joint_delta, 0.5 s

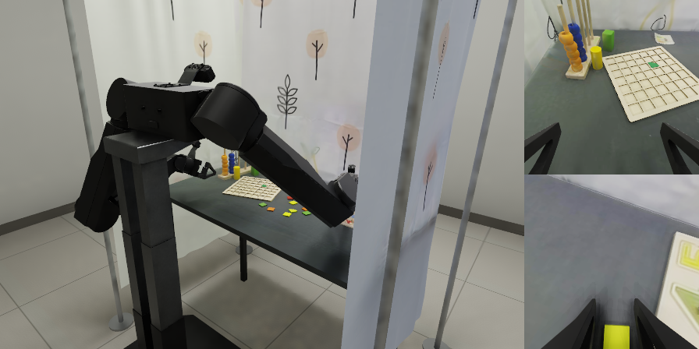R joints -42 27 44 -58 -43 6 35, 628 -226 24, 67 25 -70, 38 -92 3, 37. L joints -20 -11 10 126 15 -2 -44, 331 275 113, 89 0 -45, 0 -100 0, 99. Camera -559 -776 589, 72 60 -34, 64 -77 0

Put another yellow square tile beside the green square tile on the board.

R502507496491497499501501 L500500500500500500500499
